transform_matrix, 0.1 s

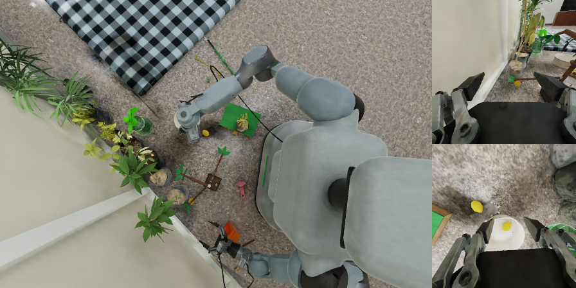R 467 -149 129, 12 13 -98, 88 45 17, 65. L 303 334 231, 92 -28 -28, -30 -96 -2, 101. Camera 286 -44 1251, 2 -6 -100, -99 -15 -1
right matrix: -0.464 0.877 0.122 0.467 0.884 0.450 0.128 -0.149 0.058 0.168 -0.984 0.129; gripper: 0.065
left matrix: 0.257 -0.295 0.920 0.303 -0.102 -0.955 -0.278 0.334 0.961 -0.023 -0.276 0.231; gripper: 0.101

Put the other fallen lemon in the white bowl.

right matrix: -0.590 0.798 0.127 0.445 0.807 0.586 0.071 -0.148 -0.018 0.144 -0.989 0.121; gripper: 0.066
